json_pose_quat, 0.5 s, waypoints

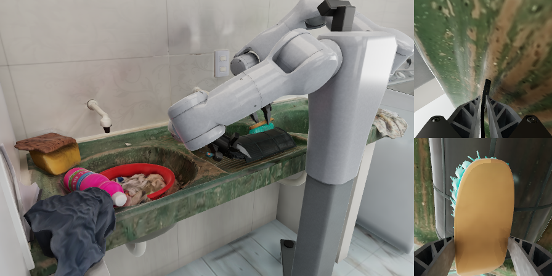R 342 -41 81, -24 -25 -94, 95 15 -28, 47. L 225 137 23, -49 -74 -46, 60 10 -79, 6. Camera -433 753 454, 77 -51 -38, -55 -83 0
{"right": {"position": [0.342, -0.041, 0.081], "rotation": [0.013, -0.627, -0.759, 0.172], "gripper": 0.047}, "left": {"position": [0.225, 0.137, 0.023], "rotation": [0.031, -0.428, -0.740, 0.517], "gripper": 0.006}}

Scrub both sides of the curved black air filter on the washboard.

{"right": {"position": [0.340, -0.057, 0.081], "rotation": [0.003, -0.625, -0.759, 0.181], "gripper": 0.012}, "left": {"rotation": [0.028, -0.430, -0.740, 0.516], "gripper": 0.000}}
